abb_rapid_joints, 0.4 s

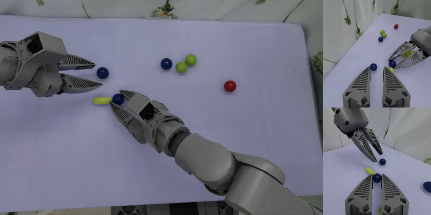R joints -37 -16 -52 -95 41 -50 -9, 594 184 27, 54 58 -62, 73 -68 0, 33. L joints -19 47 118 -53 -58 3 -57, 651 247 63, 22 -53 -82, -94 -35 -2, 49. Camera 440 103 622, 21 -6 -98, -3 -100 5
T_ROB_R: MoveAbsJ [-37.3,-15.6,-52.2,-94.6,41.5,-50.2,-9.4], vmax, fine, tool0;
T_ROB_R: g_MoveTo 32.5;
T_ROB_L: MoveAbsJ [-18.9,47.0,118.4,-53.3,-58.3,3.2,-56.6], vmax, fine, tool0;
T_ROB_L: g_MoveTo 48.8;

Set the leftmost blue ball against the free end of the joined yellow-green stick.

T_ROB_R: g_MoveTo 25.3;
T_ROB_L: MoveAbsJ [-17.8,47.5,117.3,-52.7,-61.2,5.2,-54.7], vmax, fine, tool0;
T_ROB_L: g_MoveTo 50.0;
